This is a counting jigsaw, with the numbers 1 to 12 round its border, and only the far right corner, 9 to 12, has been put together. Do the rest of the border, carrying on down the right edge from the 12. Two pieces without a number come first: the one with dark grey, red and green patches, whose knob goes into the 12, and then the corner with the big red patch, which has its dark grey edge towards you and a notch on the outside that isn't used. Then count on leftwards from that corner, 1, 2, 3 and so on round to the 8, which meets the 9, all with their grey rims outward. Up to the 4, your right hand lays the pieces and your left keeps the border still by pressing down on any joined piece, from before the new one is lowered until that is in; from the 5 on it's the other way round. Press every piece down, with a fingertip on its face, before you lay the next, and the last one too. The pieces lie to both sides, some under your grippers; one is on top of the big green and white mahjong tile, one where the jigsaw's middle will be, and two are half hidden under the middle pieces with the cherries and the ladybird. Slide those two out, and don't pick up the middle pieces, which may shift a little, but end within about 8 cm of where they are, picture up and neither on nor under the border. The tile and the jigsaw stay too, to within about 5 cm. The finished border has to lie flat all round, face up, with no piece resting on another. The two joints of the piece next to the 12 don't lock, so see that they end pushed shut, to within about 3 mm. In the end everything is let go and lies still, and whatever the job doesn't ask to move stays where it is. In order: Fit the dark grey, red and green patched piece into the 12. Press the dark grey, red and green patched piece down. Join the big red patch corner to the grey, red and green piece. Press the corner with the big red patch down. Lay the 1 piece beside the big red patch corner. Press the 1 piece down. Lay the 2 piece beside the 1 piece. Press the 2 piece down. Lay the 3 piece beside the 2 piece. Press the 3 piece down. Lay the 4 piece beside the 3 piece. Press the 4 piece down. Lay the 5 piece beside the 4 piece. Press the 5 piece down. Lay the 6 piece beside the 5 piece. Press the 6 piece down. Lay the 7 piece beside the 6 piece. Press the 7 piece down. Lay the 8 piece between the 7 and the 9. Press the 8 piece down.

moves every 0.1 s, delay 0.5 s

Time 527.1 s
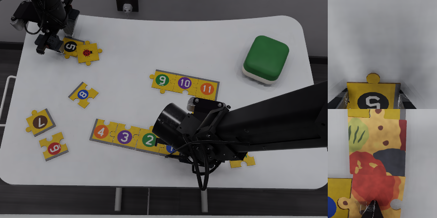C565 R527677307503596529598502480000 L447678376500600500531500595050

R507509493496501499500 L501503501
R507509493496501499500 L501503501
R507509493496501499500 L500503501
R507509493496501499500 L500503501
R507509493496501499500 L500503501
R507509493496501499500 L501503501
R507509493496501499500 L501503501
R507509493496501499500 L500503501
R507509493496501499500 L500498501503500506490
R507509493496501499500 L500493500505500511490
R507509493496501499500 L497491501507500516490
R507509493496501499500 L496490501507499517490
R507509493496501499500 L493490503506499515490
R507509493496501499500 L489491504505499513490
R507509493496501499500 L486493505504499509490
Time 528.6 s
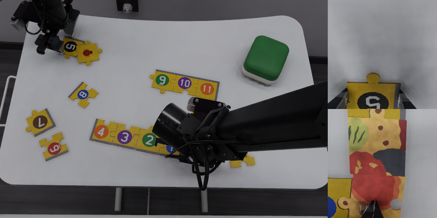C565 R527677307503596529598502480000 L447677376497600501531500595050

R507509493496501499500 L485494506503499506490
R507509493496501499500 L483494507503498505490
R507509493496501499500 L481494507502498505490
R507509493496501499500 L482494507502499505490
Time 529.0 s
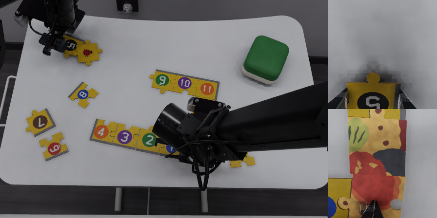C565 R527677307503596529598502480000 L447675376481598508532498595050

R507509493496501499500 L485494505501500503490
R507509493496501499500 L490495504
R507509493496502499500 L493495503
R507509493496501499500 L496495502
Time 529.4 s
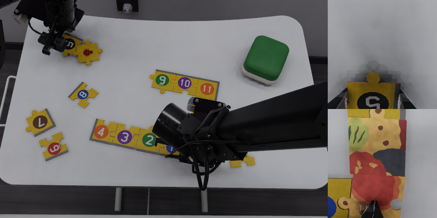C565 R527677307503596529598502480000 L445675377478597510532497595050

R507509493496501499500 L497495501
R507509493496501499500 L497495501
R507509493496501499500 L498496500
R507509493496501499500 L499497500
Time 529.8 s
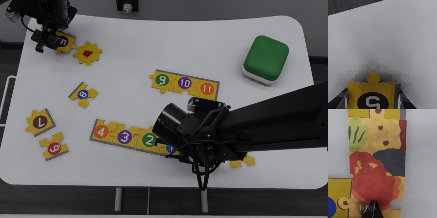C565 R527677307503596529598502480000 L441675379476597511531497595050

R507509493496501499500 L500497500
R507509493496501499500 L500497500
R507509493496501499500 L500497501
R507509493496501499500 L500498501
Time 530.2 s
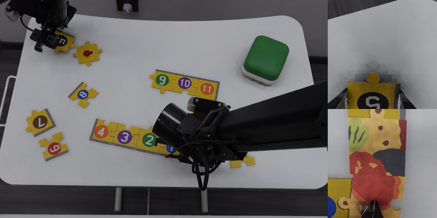C565 R527677307503596529598502480000 L441675379475596511531497595050

R507509493496501499500 L500498501
R507509493496501499500
R507509493496501499500
R507509493496501499500
R507509493496501499500
R507509493496501499500 L500495500
R507509493496501499500 L500490500
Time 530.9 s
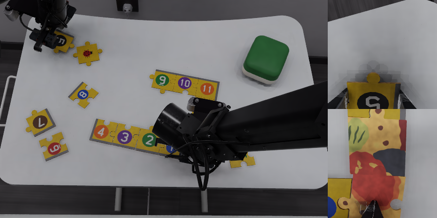C565 R527677307503596529598502480000 L441674379475596511531498595050

R507509493496501499500 L502491497498508501490
R507509493496501499500 L504496494495516502490
R507509493496501499500 L508501486490532503490
R507509493496501499500 L513502480487545503490
R507509493496501499500 L518501478485557503490
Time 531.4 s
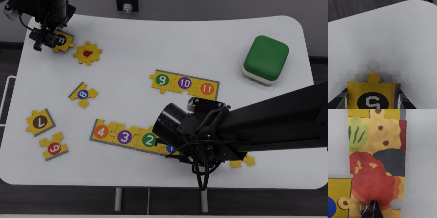C565 R527677307503596529598502480000 L441674379475596511531498595050

R507509493496501499500 L520501479485562502490
R507509493496501499500 L520502478485564502490
R507509493496501499500 L520502477485565501490
R507509493496502499500 L520501477486566501490
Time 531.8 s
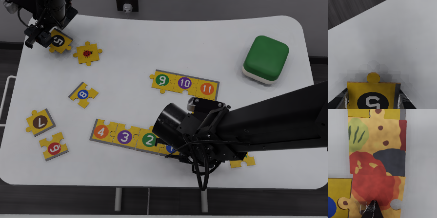C565 R527677307503596529598502480000 L441671377475596510548503588050

R507509493496502499500 L520502477487565501490
R507509493496501499500 L521502477487566501490
R507509493496501499500 L521502477487566500490
R507509493496501499500 L520502476488566500490
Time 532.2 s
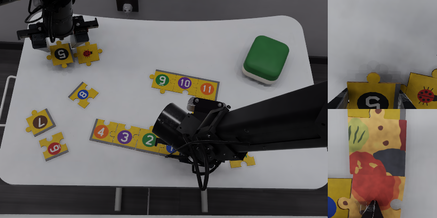C565 R527677307503596529598502480000 L446671368478597509593518532050

R507509493496501499500 L520502476489566499490
R507509493496501499500 L521502476490566499490
R507509493496501499500 L521502477490566498490
R507509493496501499500 L521502476491566498490
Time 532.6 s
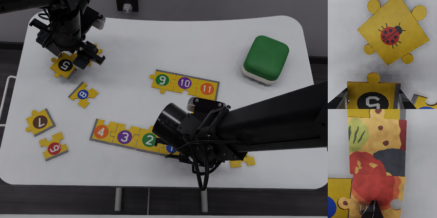C565 R527677307503596529598502480000 L453670359482598507581518444050

R507509493496501499500 L521503475491566498490
R507509493496501499500 L521503475492567498490
R507509493496501499500 L521503475493567498490
R507509493496501499500 L521503474493567497490
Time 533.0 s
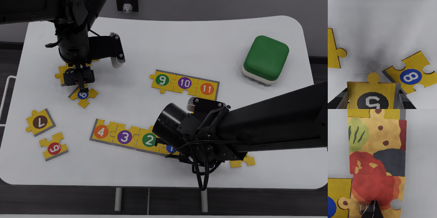C565 R527677307503596529598502480000 L459670351486599506524509403050

R507509493496501499500 L522504474493567497490
R507509493496501499500 L520506475494562497490
R507509493496501499500 L518507477495557497490
R507509493496501499500 L513508483496541497490
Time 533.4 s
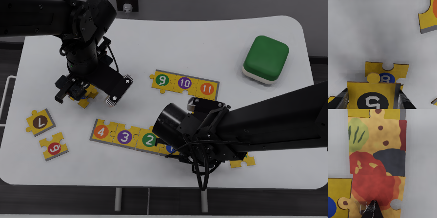C565 R527677307503596529598502480000 L466670342491600504438498422050

R507509493496501499500 L510509487497528497490
R507509493496501499500 L508509491498514497490
R507509493496501499500 L509509491498506498490
R507509493496501499500 L508508493498501498490
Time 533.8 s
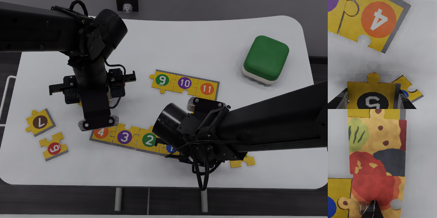C565 R527677307503596529598502480000 L473671333495600502401495489050

R507509493496501499500 L505509493497500499490
R507509493496501499500 L502509494497500499490
R507509493496501499500 L502509494497500499490
R507509493496501499500 L502507494497500499490
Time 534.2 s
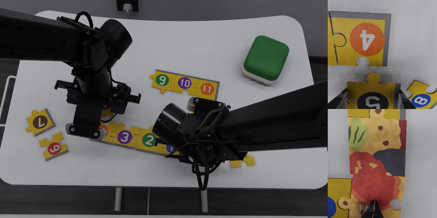C565 R527677307503596529598502480000 L475673330497600503402497521050

R507509493496501499500 L502506493497500499490
R507509493496501499500 L502506493497500499490
R507509493496501499500 L502505494497500499490
R507509493496501499500 L501505494497499499490
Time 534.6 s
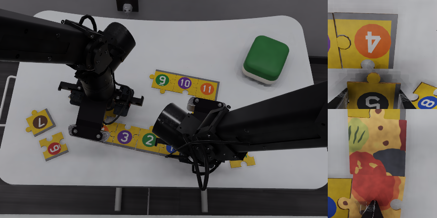C565 R527677307503596529598502480000 L477674330498600503403497522050

R507509493496502499500 L501504495
R507509493496501499500 L501503496
R507509493496501499500 L500501498
R507509493496501499500
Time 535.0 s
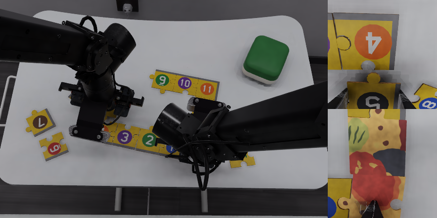C565 R527677307503596529598502480000 L477675329498600503403497522050

R507509493496501499500
R507509493496501499500
R507509493496501499500
R507509493496501499500
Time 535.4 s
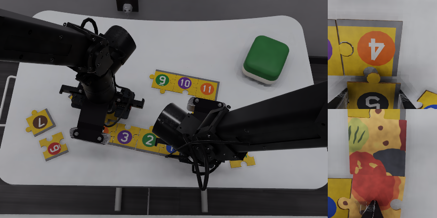C565 R527677307503596529598502480000 L477676328498600501402498522050

R507509493496501499500 L500501500
R507509493496501499500 L501501500
R507509493496501499500
R507509493496501499500 L502501500
R507509493496501499500 L502501500
R507509493496501499500 L503501500
R507509493496501499500 L502501500
R507509493496501499500 L502501501
R507509493496501499500 L502501501
R507509493496501499500 L502501501
R507509493496501499500 L501501501
R507509493496501499500 L501502501
R507509493496501499500 L500502501
R507509493496501499500 L500503500
R507509493496501499500
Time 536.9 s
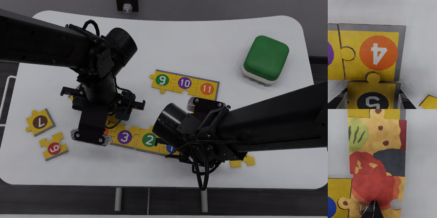C565 R527677307503596529598502480000 L478677328498600500402498521050

R507509493496501499500
R507509493496501499500
R507509493496501499500
R507509493496501499500
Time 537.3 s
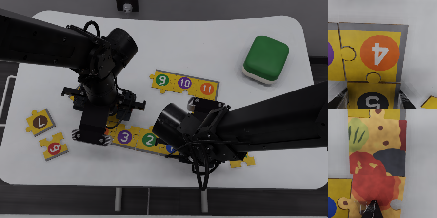C565 R527677307503596529598502480000 L478677328499600500402498521050

R507509493496501499500
R507509493496501499500
R507509493496501499500
R507509493496501499500
R507509493496502499500
R507509493496501499500
R507509493496501499500
R507509493496501499500
R507509493496501499500 L500499500500499500515
R507509493496501499500 L500498500500499500515
R507509493496501499500 L500498499500500500511
R507509493496501499500 L501499498
R507509493496501499500 L501494498
R507509493496501499500 L501489497
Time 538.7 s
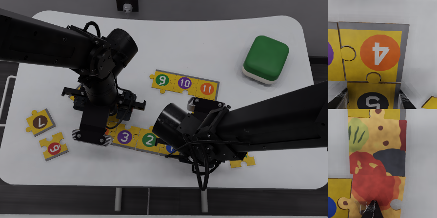C565 R527677307503596529598502480000 L478677328499600501402498521051

R507509493496501499500 L501487498
R507509493496501499500 L501487500
R507509493496501499500 L501491502
R507509493496501499500 L502493505500500499500
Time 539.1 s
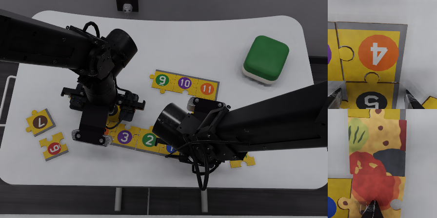C565 R527677307503596529598502480000 L477677328498600501402498521063

R507509493496501499500 L502494507
R507509493496501499500 L502496507500500498500
R507509493496501499500 L501500504499500499460
R507509493496501499500 L501503504499500499460
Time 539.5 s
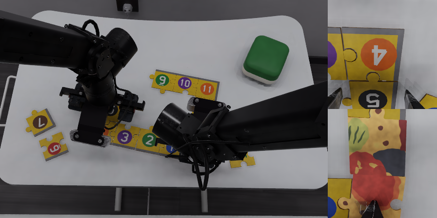C565 R527677307503596529598502480000 L477675327498600500402498522063

R507509493496501499500 L501504503500500499460
R507509493496501499500 L501504503501501499468
R507509493496501499500 L501505502501501500480
R507509493496501499500 L500505501
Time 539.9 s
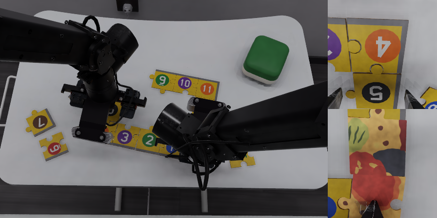C565 R527677307503596529598502480000 L478674328499600500402499522063

R507509493496501499500 L498506500
R507509493496501499500 L498508499
R507509493496501499500 L497510498
R507509493496501499500 L497510498
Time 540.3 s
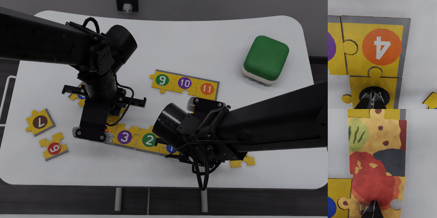C565 R527677307503596529598502480000 L478677329500600500402500521002

R507509493496501499500 L497509498
R507509493496501499500 L497509498
R507509493496501499500 L497509498
R507509493496501499500 L497509498
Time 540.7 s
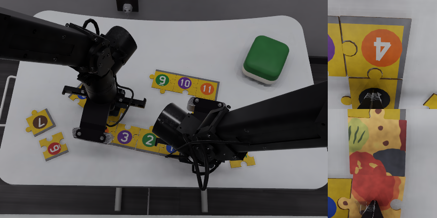C565 R527677307503596529598502480000 L478677329500600500402500521000

R507509493496501499500 L497509498
R507509493496501499500 L497509498
R507509493496501499500 L497509498
R507509493496501499500 L497509498
R507509493496501499500 L498509498
R507509493496501499500 L498509498
R507509493496501499500 L497509498
R507509493496501499500 L497509498
R507509493496501499500 L497509498
R507509493496501499500 L499504500
R507509493496501499500 L500499503
R507509493496501499500 L500492503
R507509493496501499500 L500486502
R507509493496501499500 L496484499500493500540
R507509493496501499500 L492483498500486500540
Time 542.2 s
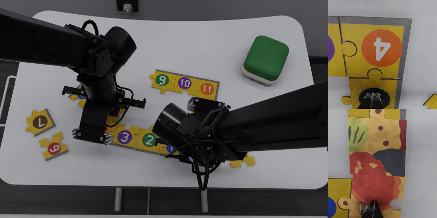C565 R527677307503596529598502480000 L478677329501600501402501521000

R507509493496501499500 L484487492500471500540
R507509493496502499500 L478490487500459500535
R507509493496501499500 L474492485500449499522
R507509493496501499500 L474493486501444499509
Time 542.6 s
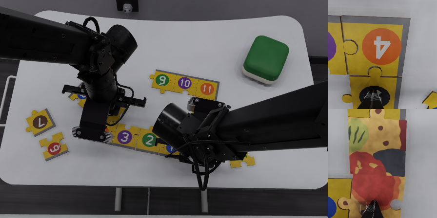C565 R527677307503596529598502480000 L478676329500600500402500521005

R507509493496501499500 L473494486501442499500
R507509493496501499500 L474495485501442499500
R507509493496501499500 L474495485501442499500
R507509493496501499500 L473496486501442499500
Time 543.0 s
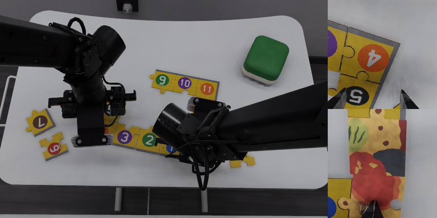C565 R527677307503596529598502480000 L472672324499600499401499485058

R507509493496501499500 L474496486501443499500
R507509493496501499500 L474496486501443499500
R507509493496501499500 L476496487501447499500
R507509493496501499500 L478496488501451499500
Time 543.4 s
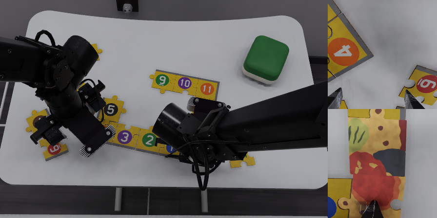C565 R527677307503596529598502480000 L462672318499600499428499431063

R507509493496501499500 L485497492501464499500
R507509493496501499500 L491497496501476499500
R507509493496501499500 L497497501501488499500
R507509493496501499500 L499497503501495500500
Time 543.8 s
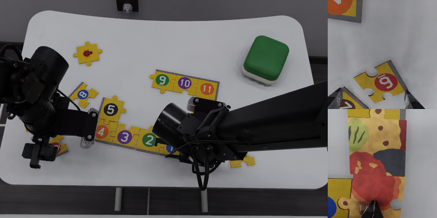C565 R527677307503596529598502480000 L450671310499600499498499400063

R507509493496501499500 L500497503
R507509493496501499500 L500497503
R507509493496501499500 L500497503
R507509493496501499500 L500497503
